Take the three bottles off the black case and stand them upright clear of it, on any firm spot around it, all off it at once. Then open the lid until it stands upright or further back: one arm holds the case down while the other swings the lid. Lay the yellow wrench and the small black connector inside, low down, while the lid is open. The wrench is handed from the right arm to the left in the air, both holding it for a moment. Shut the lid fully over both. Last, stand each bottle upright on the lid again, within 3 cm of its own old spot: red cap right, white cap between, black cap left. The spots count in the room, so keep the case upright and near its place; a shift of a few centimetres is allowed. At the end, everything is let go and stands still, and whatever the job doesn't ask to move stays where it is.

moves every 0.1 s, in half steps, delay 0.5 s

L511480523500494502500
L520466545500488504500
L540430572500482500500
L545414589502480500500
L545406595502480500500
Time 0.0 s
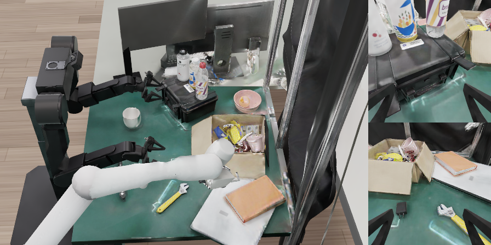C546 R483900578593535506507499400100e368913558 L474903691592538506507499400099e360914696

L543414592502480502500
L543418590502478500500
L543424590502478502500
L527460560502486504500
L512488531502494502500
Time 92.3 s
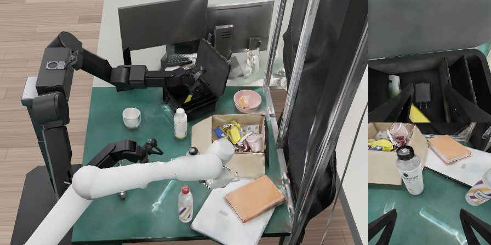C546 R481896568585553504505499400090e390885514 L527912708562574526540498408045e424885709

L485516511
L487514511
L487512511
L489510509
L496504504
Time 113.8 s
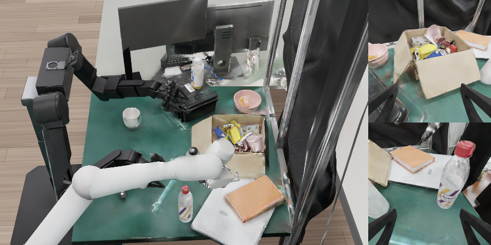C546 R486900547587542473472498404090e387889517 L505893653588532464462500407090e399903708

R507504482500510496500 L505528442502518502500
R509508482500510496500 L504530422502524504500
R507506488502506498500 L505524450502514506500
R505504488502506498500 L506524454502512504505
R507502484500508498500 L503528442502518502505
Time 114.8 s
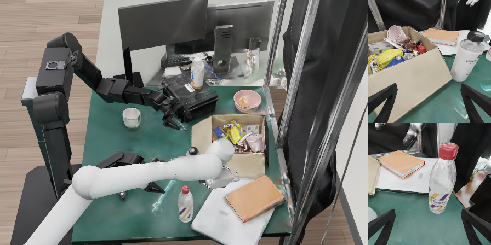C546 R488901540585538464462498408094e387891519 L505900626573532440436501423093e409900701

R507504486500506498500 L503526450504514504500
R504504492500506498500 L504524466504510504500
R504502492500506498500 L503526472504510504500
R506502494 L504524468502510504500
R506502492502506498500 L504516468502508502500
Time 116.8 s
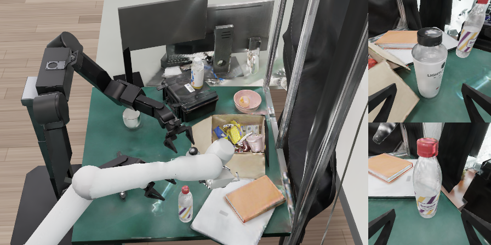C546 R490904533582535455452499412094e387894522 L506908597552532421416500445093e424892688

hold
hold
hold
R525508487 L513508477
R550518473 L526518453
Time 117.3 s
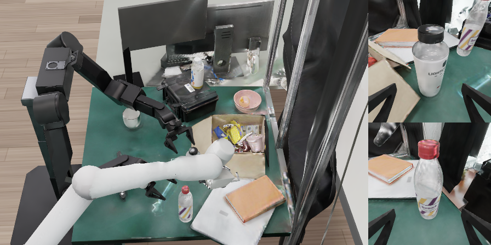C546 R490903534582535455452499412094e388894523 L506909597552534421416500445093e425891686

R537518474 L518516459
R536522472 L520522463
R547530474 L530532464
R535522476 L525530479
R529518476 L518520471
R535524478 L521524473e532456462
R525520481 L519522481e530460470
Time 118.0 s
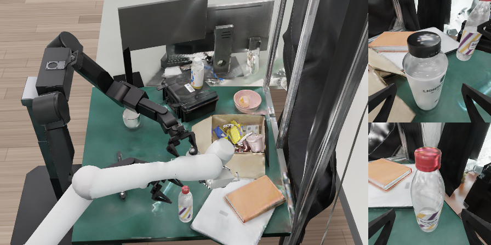C546 R498905529583533455452499412094e392894524 L509910588551531420416501446093e430886679

R509510490 L506514496
R496508500502500502460 L499514510500498502460
R496508502502500502460 L499514512500498502460
R498508502502500500460 L499514510500498502460
R498508504502500500470 L497514510500498504465
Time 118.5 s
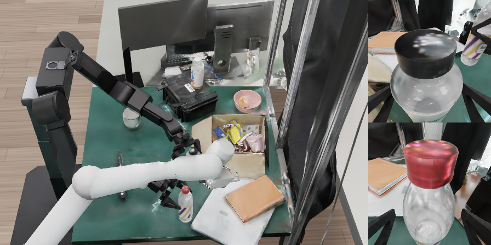C546 R508908524582533454451499413094e397893525 L516914580551533421416501446093e436879671

R496508502502500502473 L498512508500500504465
R498506502502500502473 L498508504500500502465e506494506
R498474502502500502473 L498476506
R498442504 L494446504
R489418527496490496490 L475416517498496496490
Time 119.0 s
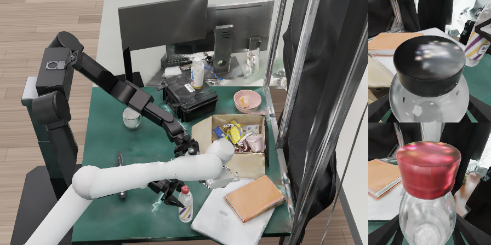C546 R508908524582533454451499413059e398893525 L516913580552532421416501446066e437877670

R481400549492482492490 L455390518492492494490
R486428541494486492490 L456404496484500491490
R495464522496492494490 L475426483485504489490e493508518
R498490504 L497456490492502494490e506494506
R498494500 L498466492498504492490
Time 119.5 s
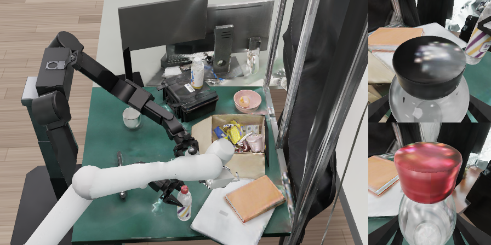C546 R506904525580539455451500413059e398892524 L515911584553541425418501443066e437878673

R498494500 L508464500496500494490
R498494500 L508464500496500492490
R498492498 L508462498494500492490
R500494498 L508468498496500494490
R500496500e498506506 L508478500
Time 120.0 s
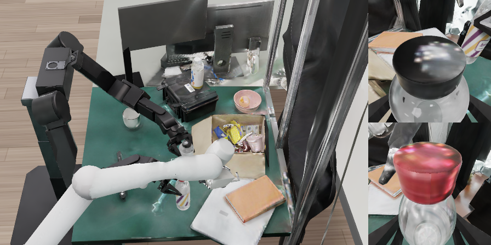C546 R505896530584536460456501410059e398889521 L508904584553537424418498443066e432884679

L506486500
L502494500
R498504502
hold
hold
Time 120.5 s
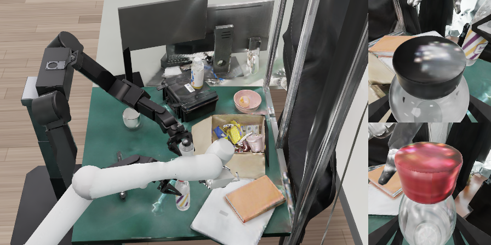C546 R505895530584535459457499410059e398889521 L509900583553535423418500443066e433883679

hold
hold
hold
L500502500
hold
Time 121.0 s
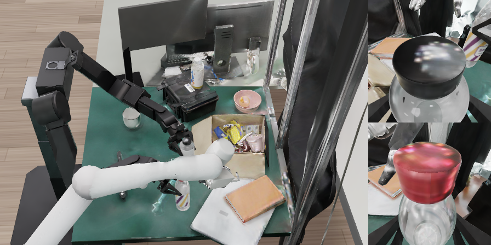C546 R504895530584535459457500410059e397889521 L509900584554534423418500443066e433884680

R489490525 L489490525500492500490
R477482551 L477478549500482500490
R483486557 L472480543496486498490
R485488565500494498490 L460496536498488502490
R479484563 L462494546500482504490e464530536
R478482579502494500490 L455474552496482500490e458532542
R489486561502492500490 L464490536500492500490
R495476556500492496490 L464492532498490500490
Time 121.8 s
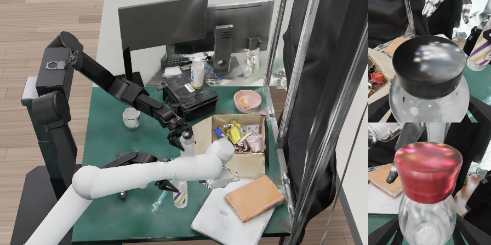C546 R502893536584535459456500410059e398891523 L509894591561533428424501435066e430886684

R491470560498494496490 L466494546498482502490
R490470582502492498490 L459482556498478500490
R495480562502492498490 L472494543500486502490
R499478558500492496490e516510529 L474492539498488502490
R495476562500492498490e518512535 L473494553498482502490
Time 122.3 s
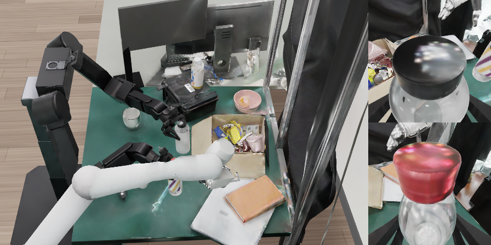C546 R496890548584536459456498410059e400893527 L504890603572535439435501424066e423892692

R493476586504488498490 L468488566498478500490
R499478562500490496490 L474502545500486502490
R501476556500490498490 L478498539498486502490
R501476562498490498490 L479496553500480504490
R502470582500484496490 L475492563498478502490
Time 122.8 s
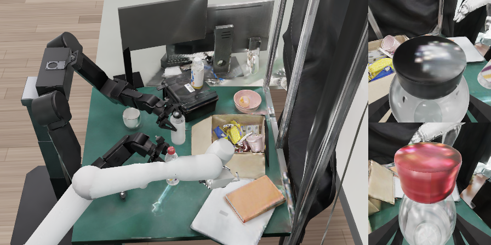C546 R493886562585536462460499408059e404895533 L499883615581533452449500414066e417896695

R503480562502488498490 L480500543500486502490
R505478554500490496490e514508537 L484504543500486502490
R507476564498488498490e518508543 L485500555502480502490
R506476582502484498490 L482500571500476504490
R507476550500490496490 L486504545500486502490
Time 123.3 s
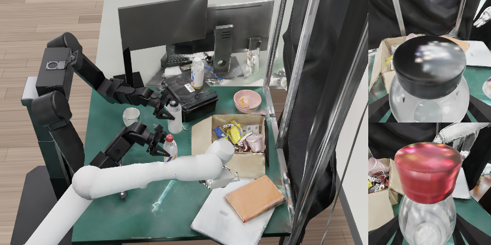C546 R491883578588536470468499405059e408898542 L495879630589533468466500406066e412899699

R509480549498488498490 L488506543500486502490
R513482565498484498490 L489506557502480504490
R516478585500480498490e523500551 L490502574500476504490
R513486561500486500490e514504541 L491506548502484502490e478510505
R515494553502486502490 L494510546502484502490e480510503
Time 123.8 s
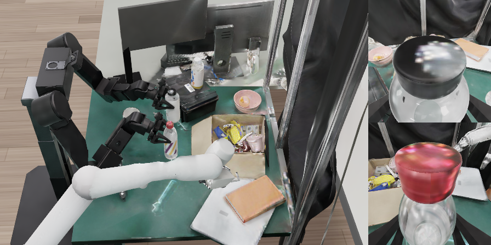C546 R492879592591536479477500403059e412900552 L493875643593533482481499402066e409900702

R523492553498484502490 L493514556500480506490
R526482567498482500490 L496506568500476504490
R517486557500486500490 L496506546500484502490
R517492557498484500490 L499508548502484502490
R525496563496478500490 L501508560502480502490
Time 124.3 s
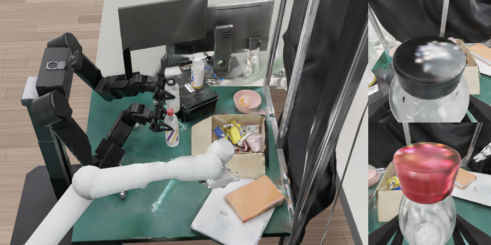C546 R493875607593535492491501400059e416900560 L493872657594533498497500400066e407900704

R530488574496478500490e530482530 L504508576502476504490
R521488551498486500490e521488527 L503512556504482504490
R523492553500484500490 L509512553504482504490
R533494556498480500490 L513510563502478504490
R541488562496478500490 L518504579502474502490
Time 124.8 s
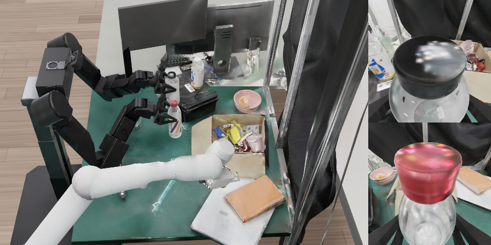C546 R496873619594535503503501400059e420898564 L493870668594533511512498401066e406900705

R528490546498486500490 L515504559504482502490
R526492543498486500490 L515508557504482504490e502498500
R531496558498480502490 L515508565504476504490e504500498
R538488568498478500490 L518506579500472504490
R528488548498486500490 L516506543502484504490
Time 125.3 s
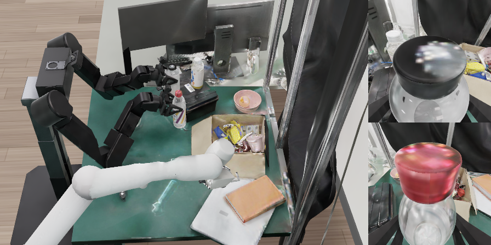C546 R502870636591534522524500403059e426895570 L494869685590533529531497405066e405900708

R528494542498486502490 L515506549502484504490
R533498554498480502490 L515508561502480504490
R541488562498478500490 L518502579502472502490e514492497
R530488542498486500490 L513506557504480504490e508496494
R532494538498488502490e536458510 L513510553500482504490
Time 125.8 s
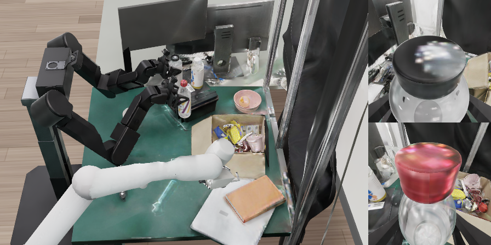C546 R508867649587534536539500408059e432889574 L497868700583533544548499412066e407898710

R535496552498482502490e539450512 L517510555500480506490
R543490562494480498490 L520500573502474504490
R530494544496486500490 L515502549502482502490
R526504545496486504490 L512524539502486504490
R531504554498480502490 L510538543502486506490
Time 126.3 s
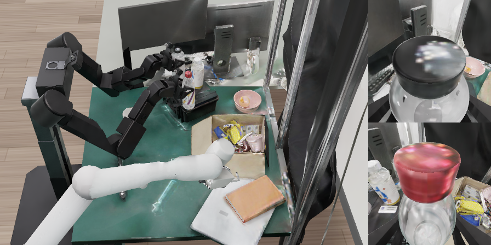C546 R512866662578534552555503416059e439883579 L499867714575534557561499421066e409896710

R541494564496478500490 L511540551500482506490e503502488
R530494542496488502490e533438520 L510530535500488506490e505502488
R532512538496490504490e529440520 L507542512500496506490
R531530550494482500490 L507558490
R538534534494490504490 L503566488498500508490
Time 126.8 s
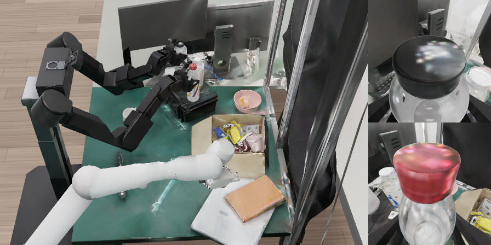C546 R519864676568533565569501427059e445873583 L502867726566532568573497431066e412894710

R523542515494498504490 L499570486497500510490
R514548499 L499564488499502510490
R510556493 L497558490499502510490
R506544492e504492494 L497544490500500508490
R502542494e504490494 L499546488500500508490
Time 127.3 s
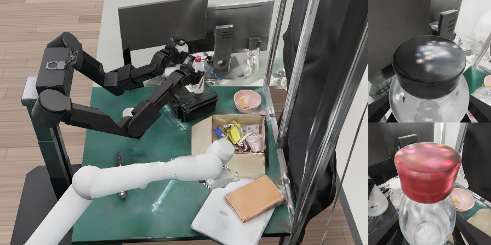C546 R524865689557533575579501439059e451862589 L503871732562531572577497436066e412895709

R506534492 L499552486500502508490
R517528481 L497556488500502508490
R517524479 L497550490500500508490
R513522483 L499540490500502508490
R513526483 L499532490500502508490
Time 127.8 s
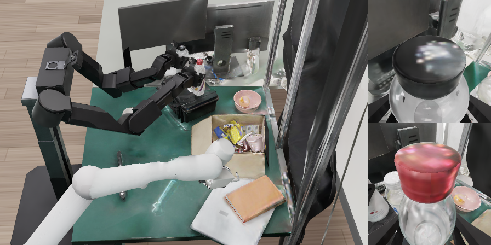C546 R523872692555533576581501441059e451860592 L503877732561532573577498436066e410897708

R513532483 L496530492500500508490
R511536485e504490492 L496528492500500506490
R509534484e506488492 L496528492500502506490
R513524483494502502490 L496526492500502506490
R519510479 L498518496
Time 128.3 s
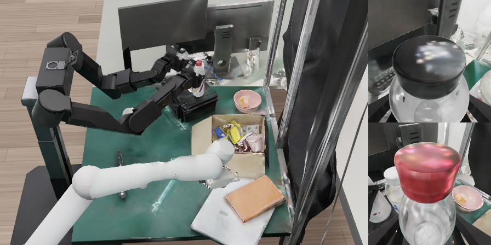C546 R524874692556532576580501440059e451860592 L504880731561532572577498436066e409898706

R519510479 L500508496
R517510479 L500506496
R517510479 L500504496
R517510479 L500504496
R513510483 L500504496
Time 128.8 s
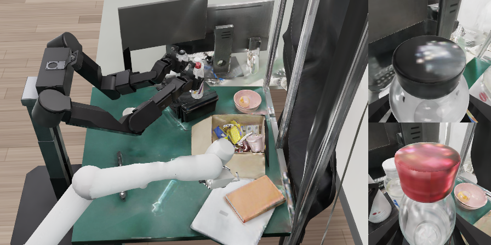C546 R523878692555533576581502441059e451860592 L503883731561533572577499436066e409898706

R509508488 L500504496
R504508492 L500504498
R504508492
R504508492
R504506492
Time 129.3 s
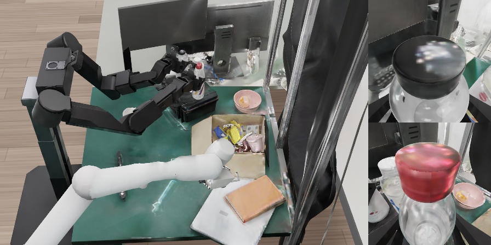C546 R524878691556533576580501440059e452859592 L503883730561533572577499436066e409898706

R504506494
R504504496
R502506496
R502504496
R500504498
R500504498
R500504498500500500535 L500502500500500500517
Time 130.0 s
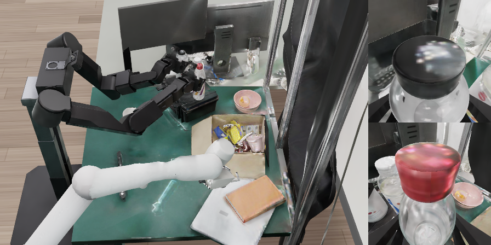C546 R525878690556534575580501440059e452859592 L503883730561533572577499436066e409898706

R500504498500500500535 L500502500500500500517
R500504500500500500529 L500502500500500500516
R489492515502498498509 L500494502
R474478509504496498500 L491486489
R462474492504494498500 L477480475
R457464476504494496500e499516442 L470480460
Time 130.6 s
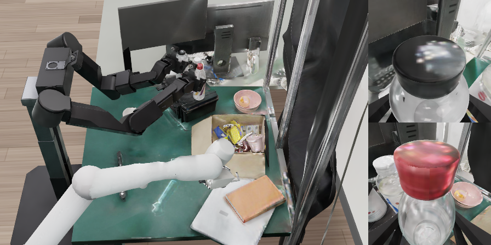C546 R526880688557535574579500439083e452859591 L503884730561533572576499435078e408899706

R470466460e501510440 L470478460
R470466470502496494500 L474478467
R472474499504494496500 L485480483
R472480503504496498500 L487484485
R478478497 L485486487
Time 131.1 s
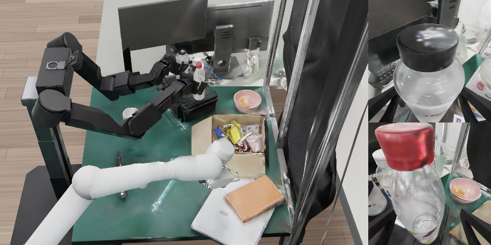C546 R523879685557536574579502438091e451861586 L499883726560535572577501436080e407900705

R476476495 L485486483
R487482487 L487488485
R487482489 L489488487
R486480493 L489488489
R484480493 L489488487
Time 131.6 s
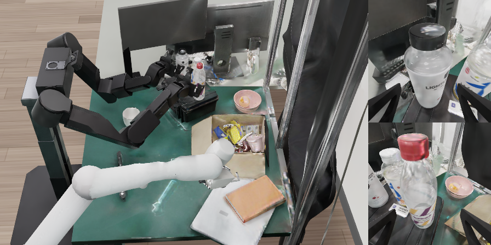C546 R518876679557536574579500439091e451863577 L495881721560534572577501436080e405902702

R488480493 L491488489
R492482496 L494490494e497506484
R496484500 L496492498e497506486
R498484502 L494496504
R498484502 L495492510
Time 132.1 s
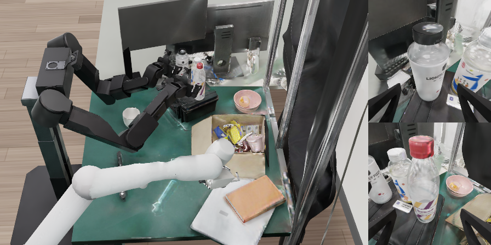C546 R516875676557536574579499439091e450865574 L493879717560534572577500436080e404903700

R498484502 L495492510
R498488500 L496492508
R498494500 L498494506
L498498504
hold
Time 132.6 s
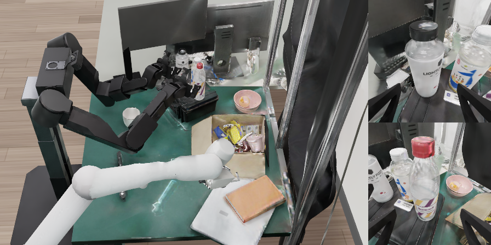C546 R515874675557536574579500439091e450865573 L492879715561535571576500435080e404903698

hold
hold
hold
hold
hold
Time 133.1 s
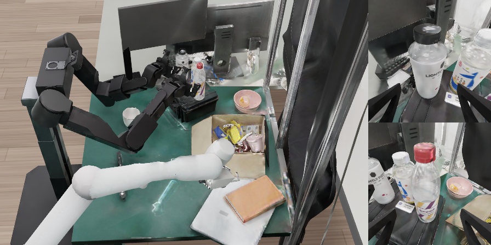C546 R515873676557534575579500439091e450865572 L492878716561534572576500435080e404904698

hold
hold
hold
hold
hold
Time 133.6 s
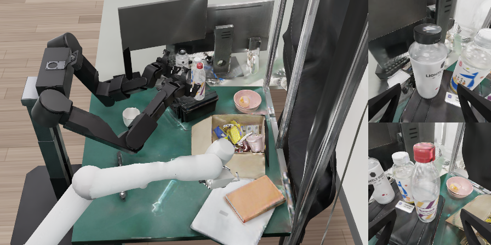C546 R515873676557534575579500439091e450865572 L492879716561534572576500435080e404904698

hold
hold
hold
hold
hold
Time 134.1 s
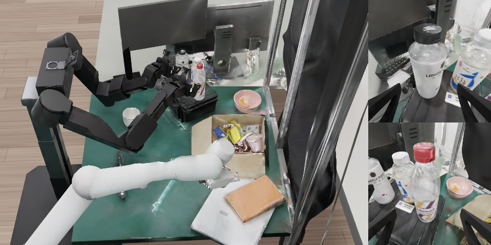C546 R515873676557534575579500439091e450865572 L492879716561534572576500435080e404904698

done
